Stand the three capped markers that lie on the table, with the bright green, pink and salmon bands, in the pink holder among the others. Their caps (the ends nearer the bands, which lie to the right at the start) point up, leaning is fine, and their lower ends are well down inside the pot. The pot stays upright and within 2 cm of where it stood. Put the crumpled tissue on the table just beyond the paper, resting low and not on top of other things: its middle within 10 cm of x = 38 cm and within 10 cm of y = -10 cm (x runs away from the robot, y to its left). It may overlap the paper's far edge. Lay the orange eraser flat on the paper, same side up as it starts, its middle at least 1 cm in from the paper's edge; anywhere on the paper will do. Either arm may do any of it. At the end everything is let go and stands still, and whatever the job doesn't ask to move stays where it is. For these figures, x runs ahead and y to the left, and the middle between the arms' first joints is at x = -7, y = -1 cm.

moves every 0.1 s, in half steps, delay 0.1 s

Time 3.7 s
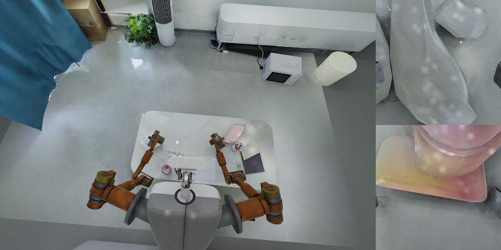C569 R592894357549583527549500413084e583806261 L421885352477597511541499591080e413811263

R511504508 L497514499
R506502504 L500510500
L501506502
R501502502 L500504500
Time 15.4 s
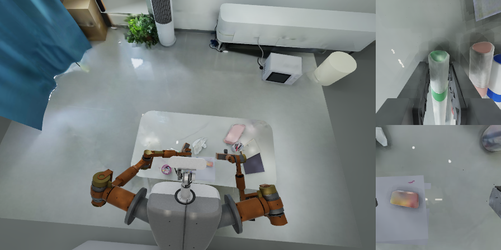C569 R581841311502596527600500492085e609813224 L489895324476597509463500407012e431790300

hold
L496482502
L494464505
L496436500495504491490
L495410496492508480490
L489400497487510471490
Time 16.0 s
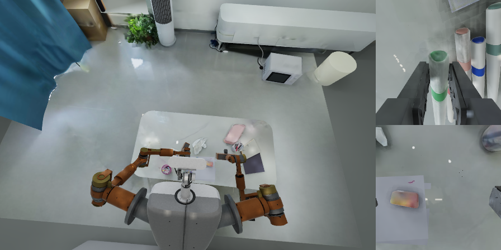C569 R581841311502596527600500492085e609813224 L489885323482598507459499409012e422789305

L485398497482514464490
L479396499479514464490
L477396498478512462490e387492511
L474396498478514462490e393492501
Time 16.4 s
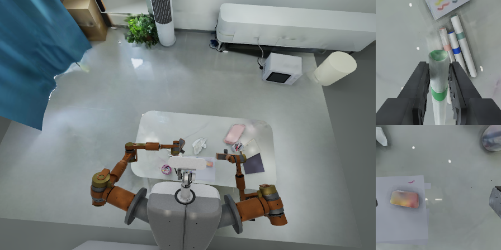C569 R581841311502596527600500492085e609813224 L486862322509599493450499414012e397787313

L470396495476514463490
L462410474472514463490
L455422456469516462490
L449446445466516459490
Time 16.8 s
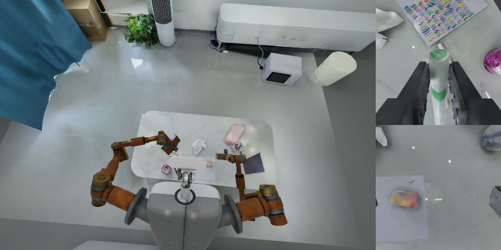C569 R581841311502596527600500492085e609813224 L480840317535589471439499421012e376785312

L446468438463516458490
L442480440462516461490
L442484444460518462490e458522445
L444492448457518464490e484528452
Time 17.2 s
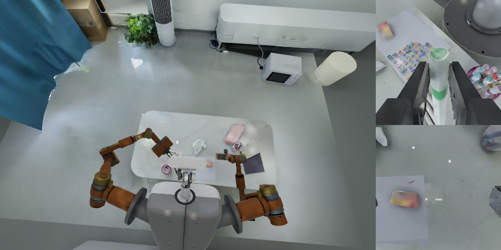C569 R581841311502596527600500492085e609813224 L469832305554563443428499431012e359786302

L446496451455518465490
L457500446464514474490
L467504440473510482490
L484504463486504491490
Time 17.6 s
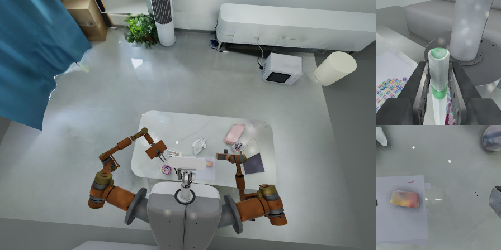C569 R581841311502596527600500492085e609813224 L458832293556530423419499441012e357790294

L497502490
hold
hold
hold
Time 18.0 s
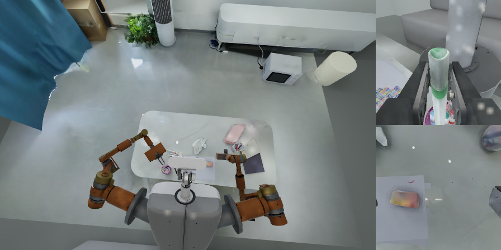C569 R581841311502596527600500492085e609813224 L457832290556526421419498442012e357792292

L504506495501500497490
L510512488
L507520492502500499490
L504526495
L503534496
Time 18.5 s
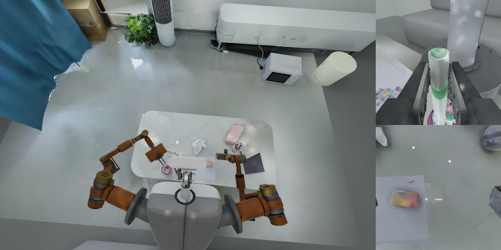C569 R581841311502596527600500492085e609813224 L458834289557526422419500441012e358793291

L500540496
L502560499
L507580501
L510576502
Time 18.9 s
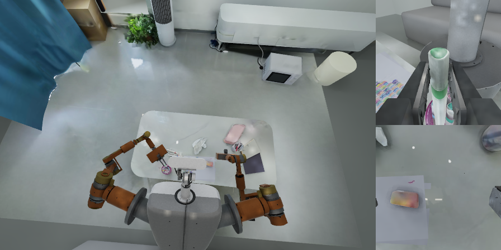C569 R581841311502596527600500492085e609813224 L458847289557526422419500441012e363795290

L510566502e554522495
L507546501e542516494
L504528498
L500512500
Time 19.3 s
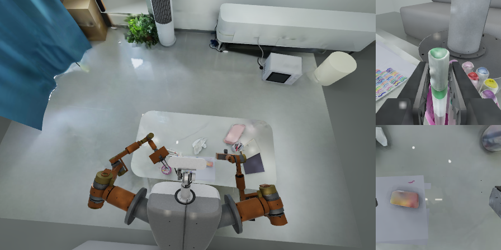C569 R581841311502596527600500492085e609813224 L460859289557526422419500441012e372799289

hold
hold
hold
L500500500500500500514
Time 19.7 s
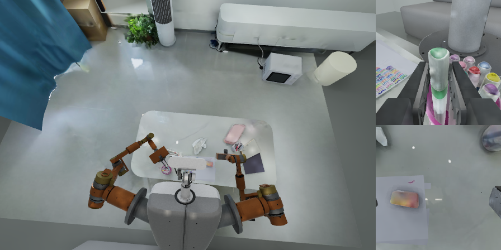C569 R581841311502596527600500492085e609813224 L460861289557526422419500441012e373799290

L500500500500500500510
L497482504
L495466507
L515464524510494506500
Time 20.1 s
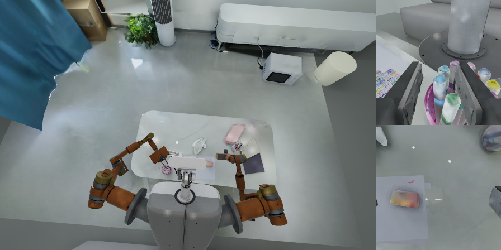C569 R581841311502596527600500492085e609813224 L460858289557525422419500442023e372798290

L533466539521488514500
L542484539531482525500
L546504537537476533500
L546506537538474535500
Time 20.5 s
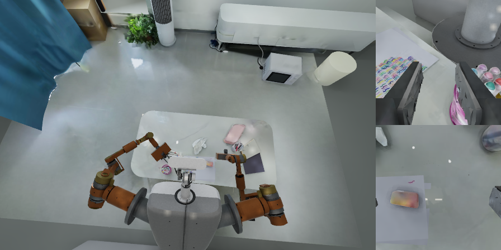C569 R581841311502596527600500492085e609813224 L468853297559547435426499433022e365796291

L545508535537474537500e502498504
L548508536533476539500e528504510
L548506536532476540500
L548508536530478541500
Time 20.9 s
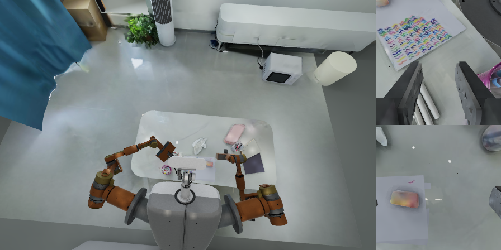C569 R581841311502596527600500492085e609813224 L475855303552575459440498420022e365795292

L550514535528478542500
L549520534526476543500
L545526531525476544500
L538534526521478545500
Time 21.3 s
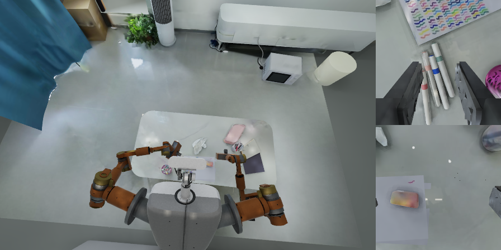C569 R581841311502596527600500492085e609813224 L486860312524596488459499409022e388796298

L532540522517478547500
L524548517515476546500
L519552511513476547500
L512562505508484534500
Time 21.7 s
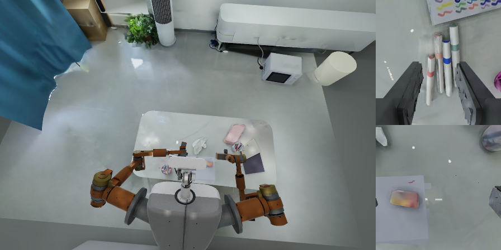C569 R581841311502596527600500492085e609813224 L491870317488599501478499403022e415795299

L510572502504492521500
L503558501503496510500
L504538498
L501520497
